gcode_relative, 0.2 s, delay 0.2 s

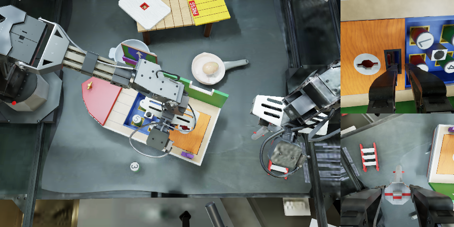R -154 -231 218, -1 0 -100, 33 94 -1, 38. L -92 15 69, 1 6 -100, 35 93 6, 7. Camera -313 20 825, 30 -1 -95, 0 -100 1

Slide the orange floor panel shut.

T1 G91 G1 X0.0 Y0.0 Z0.0 A0.0 B0.0 C0.0 S26.7
T2 G91 G1 X-0.9 Y-6.6 Z0.2 A-0.2 B0.1 C0.4 S0.0
